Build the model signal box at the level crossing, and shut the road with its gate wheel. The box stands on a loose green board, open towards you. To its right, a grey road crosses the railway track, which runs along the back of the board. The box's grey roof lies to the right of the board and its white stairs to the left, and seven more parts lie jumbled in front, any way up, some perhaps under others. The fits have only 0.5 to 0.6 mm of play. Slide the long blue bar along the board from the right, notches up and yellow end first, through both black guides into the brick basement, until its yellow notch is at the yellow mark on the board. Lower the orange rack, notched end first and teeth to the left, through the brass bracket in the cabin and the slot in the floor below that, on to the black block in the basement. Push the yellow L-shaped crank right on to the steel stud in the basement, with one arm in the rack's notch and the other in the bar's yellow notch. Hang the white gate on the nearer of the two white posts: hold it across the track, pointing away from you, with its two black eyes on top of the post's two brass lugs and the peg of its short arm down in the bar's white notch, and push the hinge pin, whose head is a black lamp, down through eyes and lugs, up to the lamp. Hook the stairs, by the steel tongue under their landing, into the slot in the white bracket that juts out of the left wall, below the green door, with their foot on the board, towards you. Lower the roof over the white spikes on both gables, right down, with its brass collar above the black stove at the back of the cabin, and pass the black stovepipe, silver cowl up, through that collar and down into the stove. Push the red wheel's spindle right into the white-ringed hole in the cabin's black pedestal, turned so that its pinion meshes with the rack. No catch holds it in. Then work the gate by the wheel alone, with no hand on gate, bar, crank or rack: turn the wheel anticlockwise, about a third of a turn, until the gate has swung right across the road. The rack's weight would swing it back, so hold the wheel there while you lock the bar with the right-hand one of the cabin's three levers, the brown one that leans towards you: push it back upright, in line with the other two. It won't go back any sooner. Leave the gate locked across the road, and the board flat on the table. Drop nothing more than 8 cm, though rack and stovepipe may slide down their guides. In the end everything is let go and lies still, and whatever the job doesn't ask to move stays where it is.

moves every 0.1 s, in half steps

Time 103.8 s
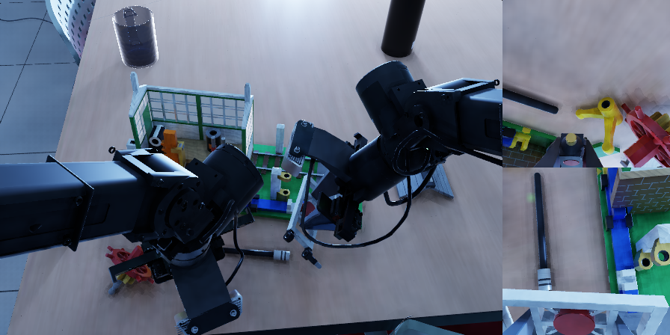C546 R518633362442580513528504596049 L477637347487589544410508457014

R476472550511502547490 L513478517517466483490
R480466549510500549490 L515480517517464481490
R489462545513498547490 L517482519520462479490
R493460542513496547490 L518482521520462479490
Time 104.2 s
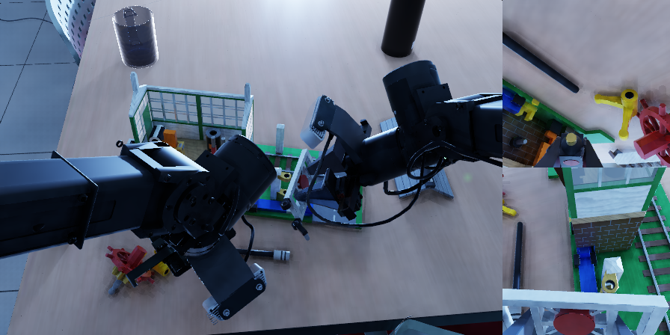C546 R517629371423561519529506596049 L480632350487585551423523441014

R499466546515492547490 L516482521520464479490
R502472552517488545490 L517480519520464477490
R508490559517486541490 L517482517520466477490
R509498565517484537490 L517484517520468477490
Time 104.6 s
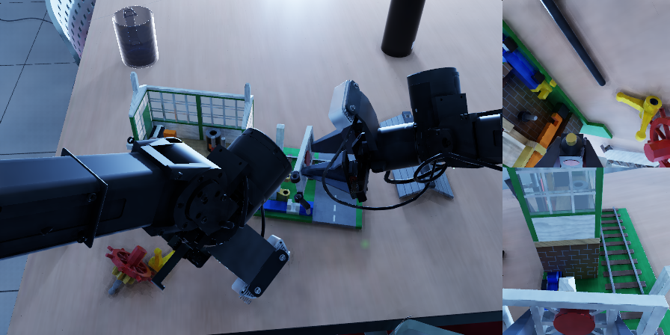C546 R519629382410538520523505597049 L483629352486581557440540430014

R506498549514486529490 L513488515515476483490
R505504538512486525490 L515484515515474481490
R503512538514484525490 L517480515518470477490
R490512527511488519490 L519478517520468473490
